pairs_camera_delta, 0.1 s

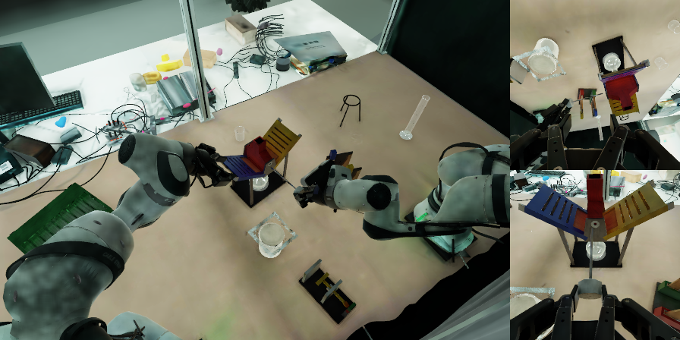R 161 80 1124, -47 1 89, 75 -52 40, 36. L -83 -6 981, 57 10 81, -45 -79 42, 63. Camera 1154, 0 -60 -80

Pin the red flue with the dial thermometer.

R: position x=-2 y=-8 z=+5 rotation rx=+1.2 ry=-0.2 rz=+0.5 grip=-35 | L: position x=+0 y=+0 z=+0 grip=-1
